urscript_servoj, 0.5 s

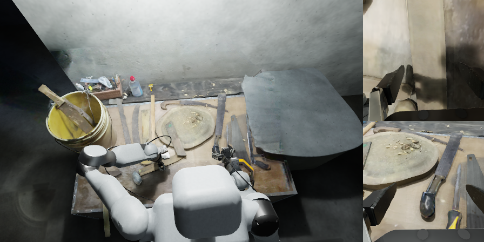R joints -92 72 28 115 14 -25 1, 432 -217 157, 83 10 -55, 14 -99 3, 100. L joints -12 -52 95 -88 -59 34 11, 398 160 17, 4 -13 -99, -96 -29 0, 79. Camera -45 55 1454, 46 -3 -88, -9 -100 -1
servoj([-1.6018, 1.2653, 0.4912, 2.0095, 0.2386, -0.4298, 0.0226]) # right
rq_move(0) # right
servoj([-0.2120, -0.9099, 1.6661, -1.5299, -1.0256, 0.5848, 0.1936]) # left
rq_move(54) # left

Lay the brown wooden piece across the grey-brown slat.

servoj([-0.2149, -0.9146, 1.6778, -1.5190, -1.0286, 0.5744, 0.1934]) # left
rq_move(171) # left
